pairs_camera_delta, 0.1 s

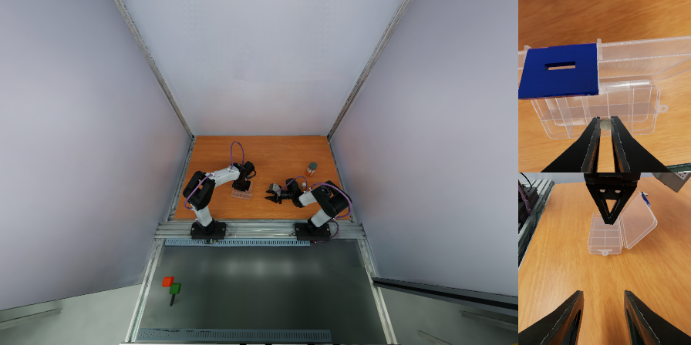R 53 143 967, -90 8 44, 17 -84 51, 36. L -106 113 994, 0 52 86, 97 22 -13, 10. Camera 967, 0 -50 -86

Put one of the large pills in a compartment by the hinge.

R: position x=+0 y=+0 z=+0 rotation rx=+0.0 ry=+0.1 rz=+0.0 grip=+1 | L: position x=+18 y=+1 z=-2 rotation rx=+0.5 ry=-2.3 rz=-3.0 grip=-4
